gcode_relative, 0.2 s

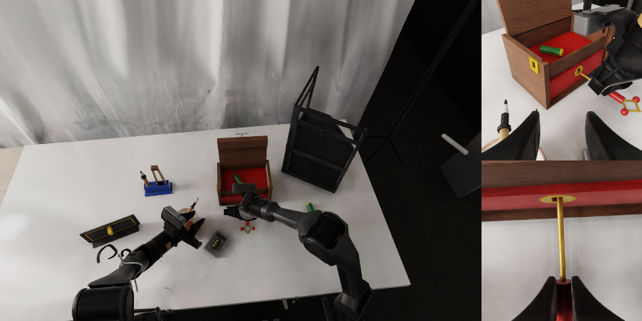R 333 -23 44, 29 2 -96, -3 -100 -3, 13. L 286 147 150, 65 -66 -38, -71 -70 1, 38. Camera -121 25 1057, 56 -4 -82, -9 -100 -1

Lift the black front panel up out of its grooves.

T1 G91 G1 X-15.4 Y0.1 Z-0.7 A0.0 B0.0 C0.0 S0.0
T2 G91 G1 X0.0 Y0.0 Z0.0 A0.0 B0.0 C0.0 S39.9
